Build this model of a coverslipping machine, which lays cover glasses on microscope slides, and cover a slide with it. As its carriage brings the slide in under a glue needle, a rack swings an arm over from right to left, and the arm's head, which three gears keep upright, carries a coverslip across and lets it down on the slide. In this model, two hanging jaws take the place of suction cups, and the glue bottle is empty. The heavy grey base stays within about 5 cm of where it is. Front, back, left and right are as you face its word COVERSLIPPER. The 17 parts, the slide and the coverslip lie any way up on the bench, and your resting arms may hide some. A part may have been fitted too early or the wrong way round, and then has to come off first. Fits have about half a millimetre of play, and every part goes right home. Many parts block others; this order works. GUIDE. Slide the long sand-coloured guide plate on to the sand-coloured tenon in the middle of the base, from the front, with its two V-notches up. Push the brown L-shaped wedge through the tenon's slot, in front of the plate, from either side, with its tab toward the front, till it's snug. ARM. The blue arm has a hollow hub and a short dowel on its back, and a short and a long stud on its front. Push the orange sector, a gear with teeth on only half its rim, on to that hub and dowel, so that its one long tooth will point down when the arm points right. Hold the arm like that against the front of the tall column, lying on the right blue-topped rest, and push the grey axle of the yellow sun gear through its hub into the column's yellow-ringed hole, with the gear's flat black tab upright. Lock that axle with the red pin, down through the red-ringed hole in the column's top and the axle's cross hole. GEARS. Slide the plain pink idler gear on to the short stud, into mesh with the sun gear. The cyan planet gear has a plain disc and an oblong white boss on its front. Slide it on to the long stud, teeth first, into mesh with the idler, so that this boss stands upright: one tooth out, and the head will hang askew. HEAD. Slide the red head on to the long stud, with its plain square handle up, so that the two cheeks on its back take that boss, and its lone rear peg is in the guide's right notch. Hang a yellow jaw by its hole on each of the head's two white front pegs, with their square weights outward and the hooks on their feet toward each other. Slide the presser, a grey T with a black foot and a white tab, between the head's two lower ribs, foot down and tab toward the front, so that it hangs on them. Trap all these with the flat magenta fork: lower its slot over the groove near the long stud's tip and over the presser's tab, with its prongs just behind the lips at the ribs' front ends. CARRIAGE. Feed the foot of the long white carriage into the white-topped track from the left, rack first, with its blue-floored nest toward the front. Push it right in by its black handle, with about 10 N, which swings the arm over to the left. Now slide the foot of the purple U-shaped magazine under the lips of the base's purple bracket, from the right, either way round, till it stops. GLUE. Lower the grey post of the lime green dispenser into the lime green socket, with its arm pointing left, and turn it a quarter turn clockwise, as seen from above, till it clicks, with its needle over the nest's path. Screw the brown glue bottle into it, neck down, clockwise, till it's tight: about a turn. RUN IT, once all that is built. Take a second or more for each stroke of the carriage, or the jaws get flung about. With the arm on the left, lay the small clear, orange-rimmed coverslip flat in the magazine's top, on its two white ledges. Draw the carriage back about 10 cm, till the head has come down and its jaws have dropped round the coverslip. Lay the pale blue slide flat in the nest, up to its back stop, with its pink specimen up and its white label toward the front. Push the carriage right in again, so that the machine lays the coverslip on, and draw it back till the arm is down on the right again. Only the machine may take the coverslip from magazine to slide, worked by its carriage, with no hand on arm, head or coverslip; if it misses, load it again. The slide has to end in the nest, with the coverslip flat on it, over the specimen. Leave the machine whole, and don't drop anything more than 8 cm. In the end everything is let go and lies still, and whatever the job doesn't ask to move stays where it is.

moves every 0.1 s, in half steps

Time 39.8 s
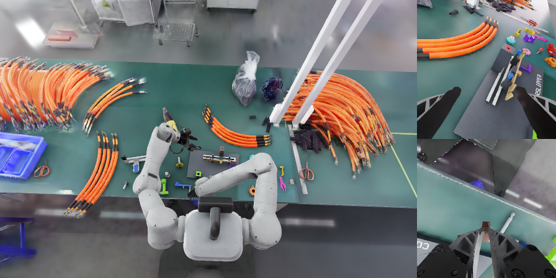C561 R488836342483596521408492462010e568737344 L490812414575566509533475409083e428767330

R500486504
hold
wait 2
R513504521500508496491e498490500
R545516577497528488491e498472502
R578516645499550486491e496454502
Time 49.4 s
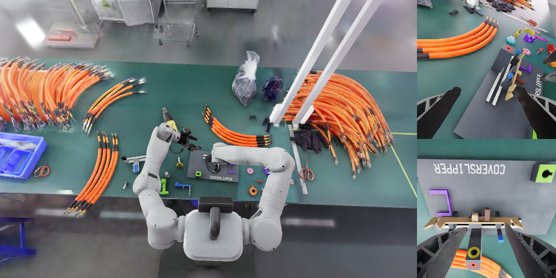C561 R519819385501597525401499510059e579713340 L490812414575566509533475409083e428767330

R496498500
R496498500
R496498500
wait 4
R487508491496502504500e500508502
R457528461485510521500e506530504
R417552424471524540500e516560505
R388558395458538555500e524588504
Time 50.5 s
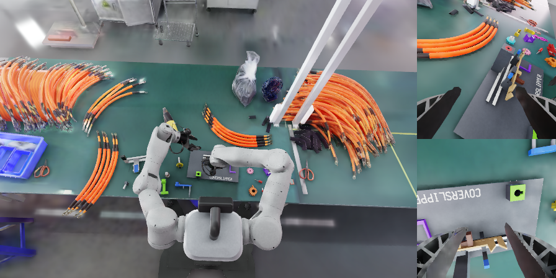C561 R506825374482598512405479524059e581721340 L490812414575566509533475409083e428767330

R370550389448550564500e530608496
R373536399442562564500e533620486
R388524422440572558500e534624472
R416520450439578550500e533620460
R448526472443578538500e533610450
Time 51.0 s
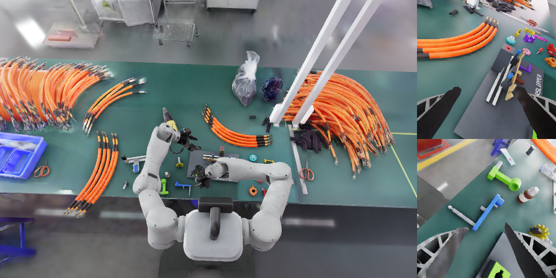C561 R477831355433574495459469586059e589748334 L490812414575566509533475409083e428767330

R479538485446572526500e528596444
R499542490453562515500e524578446
R514542493464546506500e519556455
R511528491478526504500e512532471
R506514494492510503500e505512488
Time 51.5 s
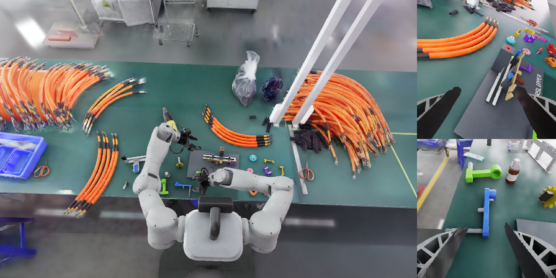C561 R477838354425566504501496600059e594764324 L490812414575566509533475409083e428767330

R502506498
R502504496
R502504496
R502504496
R502504496
hold
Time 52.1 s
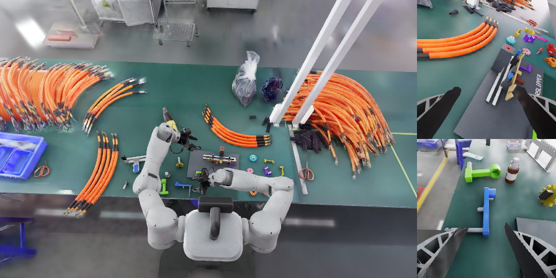C561 R477839354425566504502496600059e595764324 L490812414575566509533475409083e428767330

hold
hold
hold
R490508501500500500470
R482516501500500500470
R476520502500500500483
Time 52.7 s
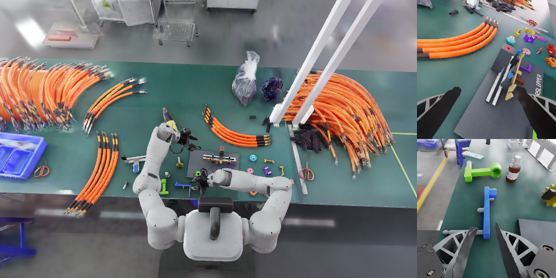C561 R475841354425566504502496600031e593765324 L490812414575566509533475409083e428767330

R482516501
R482516501500500500491
R478518502500500500491
R482516501
R486512501
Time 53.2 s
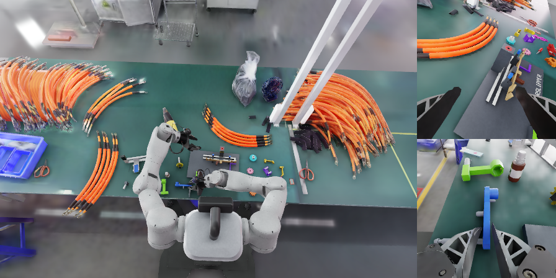C561 R471845354425566504502497600021e588768325 L490812414575566509533475409083e428767330

R488510503
R488508501
R490508501
R494504500
hold
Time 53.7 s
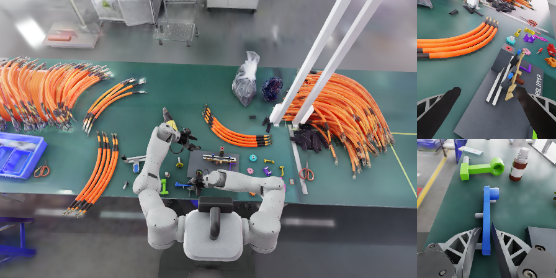C561 R469846354425566504502497600021e586769325 L490812414575566509533475409083e428767330

R498500500500500500479
R498500500500500500479
R498500500500500500492
R498500500500500500492
R500500500500500500492
R500496500
R500492500
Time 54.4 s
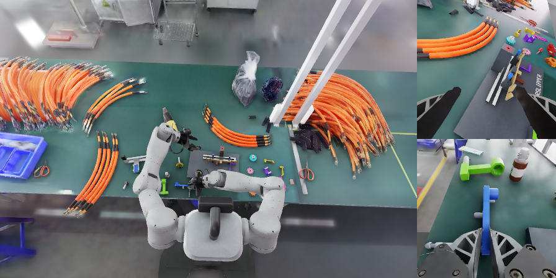C561 R468846354425566504502497600009e586769326 L490812414575566509533475409083e428767330

R500470500
R502452504
R500442506
R500442504
R500464504
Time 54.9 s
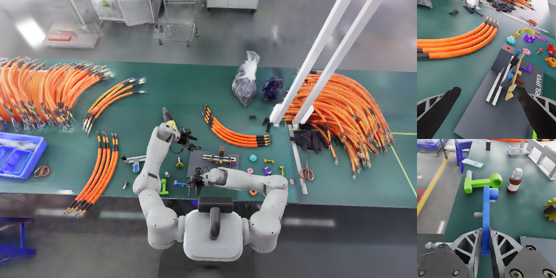C561 R468836354425566504502497600009e589765326 L490812414575566509533475409083e428767330

R500486504
hold
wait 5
R513492513506498500492e508488501
R545472545522492498492e530464504
R584442580540484497492e558432498
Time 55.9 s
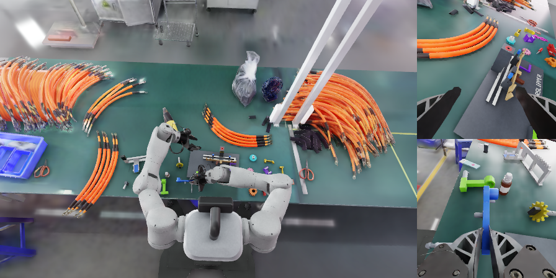C561 R475831360425566508498486599009e594759326 L490812414575566509533475409083e428767330

R617416596554480494492e577408489
R635398591559476490492e586396472
R637394571555472484492e581400456
R624402552549474483492e568414447
R598422531537480485492e551436448
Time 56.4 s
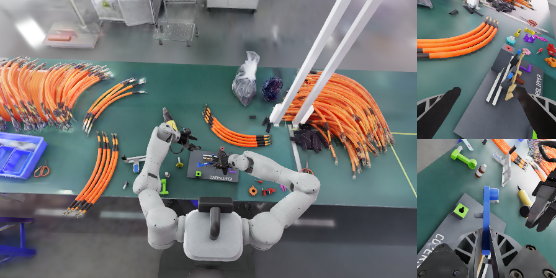C561 R508807379429566523473444578009e613737318 L490812414575566509533475409083e428767330

R561452514521488490492e530462464
R524482504510496497492e511486485
R504498498
R498502496
hold
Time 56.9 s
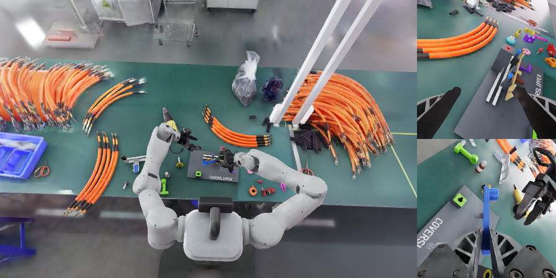C561 R513803380430566525469440573009e616733313 L490812414575566509533475409083e428767330

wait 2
R507498510504498500492e500496502
R523492541518498499492e502490500
R550484579534498496492e504484496
R573476597546496493492e506476494
R593468600552492492492e507470489
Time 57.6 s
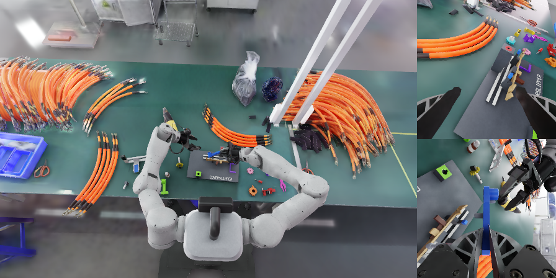C561 R523798395429559539464422552009e617729313 L490812414575566509533475409083e428767330

R604466585549486489492e509468485
R611468564545482485492e509470485
R611472542537480485492e509470483
R610480520525480486492e507474483
R599486507515484485492e507478485
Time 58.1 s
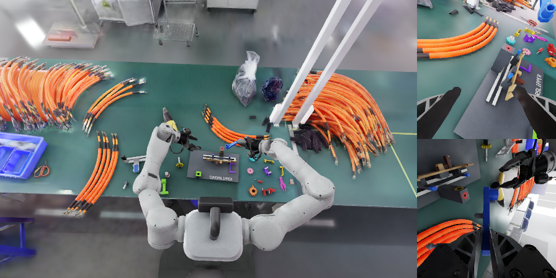C561 R549791406427553543448416515009e619722309 L490812414575566509533475409083e428767330

R578492501509488487492e505482488
R548494499506494494492e503490492
R524498500e502496496
R508500501
hold
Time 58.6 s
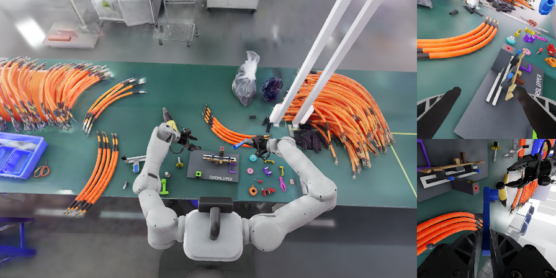C561 R557790405427554542444418510009e619720307 L490812414575566509533475409083e428767330

hold
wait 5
L508498499502502500500e498500498
L532496496508502503500e494502494
L565494485514504505500e489506489
L595500459514508505500e487510485
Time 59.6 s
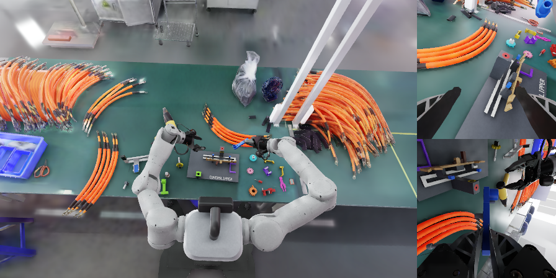C561 R557790405428554542444418510009e619720307 L500810412574566513532482407083e427768329

L611508430512512505500e485510483
L617514402510514503500e483510481
L610522380504514504500e483510479
L591526371498514504500e485508481
L566520387498512502500e487506485
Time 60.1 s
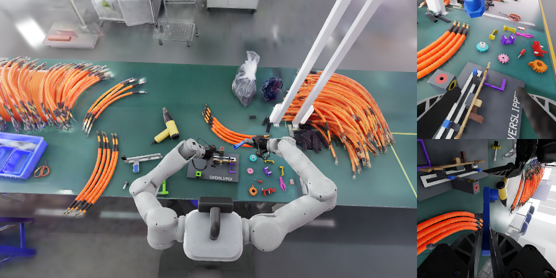C561 R557790405428554542444418510009e619720307 L527814387573567509522488403083e423770325

L537514425498508502500e491502491
L512508467e496500496
L500504494
hold
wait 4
L512504493500502498500e504500504
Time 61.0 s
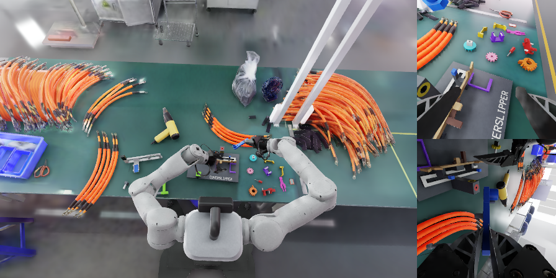C561 R557790405428554542444418510009e619720307 L530815380573568506520488403083e422770324

L546518477502506498500e519502513
L589534452504510500500e540506523
L623546423506514500500e558506532
L634554406508514499500e569504535
L625560395508514501500e575500535
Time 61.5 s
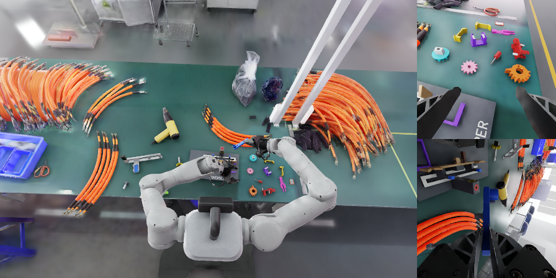C561 R557790405428554542444418510009e619720307 L555827364574567504513492401083e434771330

L605562392508514505500e574496531
L578558404511512507500e566492527
L553546426510510505500e552492520
L529528456506506504500e533494512
L511510483e514496505
